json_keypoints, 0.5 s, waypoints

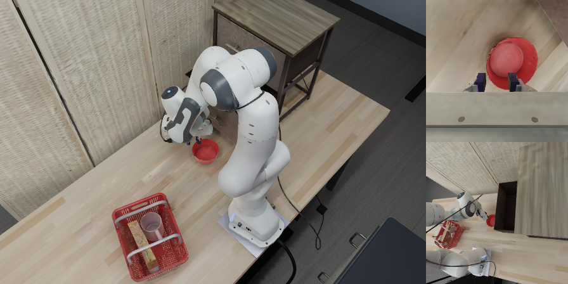R 359 -51 104, -19 -16 -97, -72 -65 25, 35. Camera -330 514 1315, 42 -41 -81, -70 -71 0
{"arm": {"points": [381.7, -31.2, 219.9, 379.1, -33.0, 96.8, 339.3, -68.6, 110.5]}}

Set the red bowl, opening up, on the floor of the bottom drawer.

{"arm": {"points": [384.7, -31.7, 196.2, 382.8, -32.7, 73.0, 341.3, -67.6, 86.6]}}
